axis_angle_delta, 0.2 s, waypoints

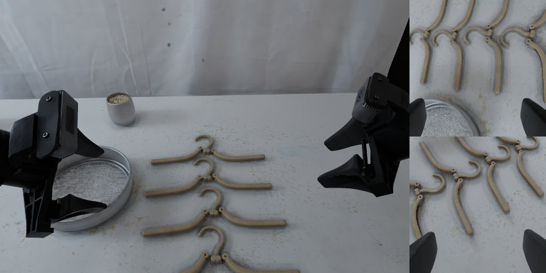R 301 -215 184, 31 58 -75, 90 -42 5, 78. L 272 139 187, 38 -55 -74, -92 -20 -33, 79. Camera 2 -16 485, 77 -1 -64, -2 -100 -1

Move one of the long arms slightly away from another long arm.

right position: -0.1 0.0 0.0; rotation: 0.08 -0.26 0.96 0.3; gripper: 8.0
left position: -0.1 0.0 0.2; rotation: -0.76 0.06 0.65 0.6; gripper: 8.0
